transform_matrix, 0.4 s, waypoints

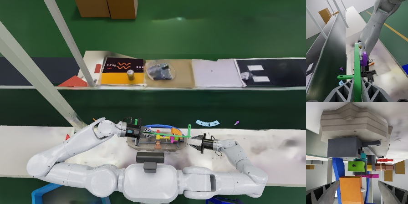R 317 -255 106, 24 91 -34, -97 26 1, 44. L 242 -6 421, 4 -95 -31, -91 9 -41, 7. Camera -124 -32 1317, 53 4 -85, 3 -100 -2
right matrix: -0.092 -0.967 0.238 0.317 -0.327 0.255 0.910 -0.255 -0.941 0.006 -0.339 0.106; gripper: 0.044
left matrix: -0.415 -0.909 0.042 0.242 -0.294 0.090 -0.951 -0.006 0.861 -0.408 -0.305 0.421; gripper: 0.007

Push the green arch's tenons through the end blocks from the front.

right matrix: -0.093 -0.967 0.238 0.317 -0.328 0.255 0.910 -0.255 -0.940 0.007 -0.341 0.106; gripper: 0.045
left matrix: -0.096 -0.995 0.021 0.202 -0.276 0.006 -0.961 0.074 0.956 -0.098 -0.275 0.318; gripper: 0.000
